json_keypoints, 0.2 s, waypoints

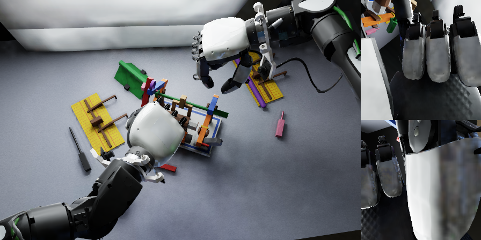R 494 -60 156, -53 21 -82, -34 -94 -2, 17, tips 23 95 79, 27 55 84, 23 74 8, 40 72 -2, 58 70 -13. L 392 96 146, 20 -13 -97, 77 -59 24, 32, tips 34 -100 70, 36 -47 77, 15 -76 6, 30 -74 -6, 46 -72 -18. Camera 166 40 744, 40 -2 -92, -6 -100 0
{"right": {"points": [557.4, -85.9, 254.9, 499.9, -43.1, 156.9, 487.5, -77.4, 156.0], "thumb": [22.8, 94.7, 79.1], "index": [27.1, 55.4, 84.2], "middle": [23.1, 74.4, 8.0], "ring": [40.5, 72.0, -2.3], "little": [57.7, 69.6, -13.0]}, "left": {"points": [367.5, 112.1, 262.9, 411.4, 80.6, 152.6, 371.7, 111.2, 140.2], "thumb": [34.4, -100.4, 69.8], "index": [36.2, -46.7, 77.4], "middle": [15.0, -75.9, 5.8], "ring": [30.1, -74.2, -5.6], "little": [45.5, -72.4, -17.9]}}

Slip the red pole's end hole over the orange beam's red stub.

{"right": {"points": [556.6, -86.2, 251.9, 499.7, -41.4, 153.9, 485.3, -81.3, 153.2], "thumb": [22.8, 94.5, 79.1], "index": [27.2, 55.7, 84.0]}, "left": {"points": [362.9, 108.0, 242.0, 397.3, 78.2, 128.3, 357.1, 104.5, 119.7], "thumb": [34.4, -101.2, 69.9], "index": [36.2, -46.0, 77.6], "middle": [14.9, -75.9, 5.7]}}
